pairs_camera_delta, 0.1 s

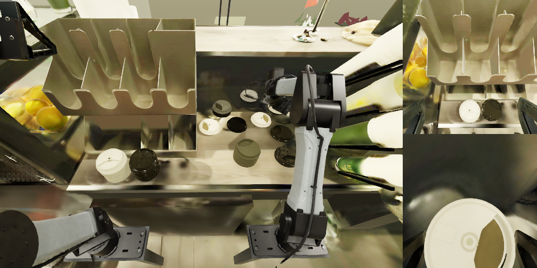R 384 -141 822, 50 12 85, 68 55 -48, 91. L -297 -139 261, -2 -20 98, 100 -1 2, 98. Camera 548, 1 -66 -75

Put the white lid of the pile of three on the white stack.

R: position x=+1 y=-31 z=-27 rotation rx=+3.1 ry=+0.3 rz=-0.2 grip=-7 | L: rotation rx=-0.1 ry=+0.0 rz=+0.0
